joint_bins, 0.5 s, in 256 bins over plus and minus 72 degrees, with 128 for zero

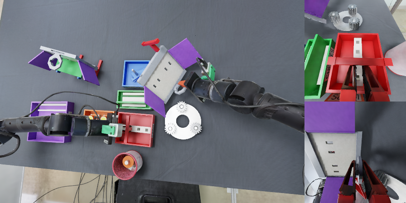R joints 12 122 -70 -13 -26 83, 435 -201 68, 32 66 -68, -43 -54 -73, 11. L joints -4 142 -57 32 42 11, 279 9 47, -5 -71 -70, -100 8 -1, 13. Camera 297 -210 676, 13 19 -97, 1 -98 -19

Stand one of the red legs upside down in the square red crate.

128 126 132 118 127 138 0 128 128 127 128 128 128 77
